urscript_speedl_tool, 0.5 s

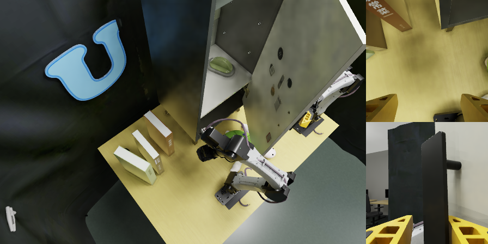R 401 748 386, -45 -47 -76, -86 2 50, 29. L 104 995 366, -31 90 31, 87 15 46, 59. Camera 1264, 0 89 45, 100 0 0

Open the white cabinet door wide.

speedl(in_tool([0.075, -0.138, -0.132, 0.46, 0.01, 0.22]), a=5) # right
rq_move(176) # right
speedl(in_tool([-0.058, 0.216, 0.030, -0.32, 0.16, 1.20]), a=5) # left
rq_move(98) # left
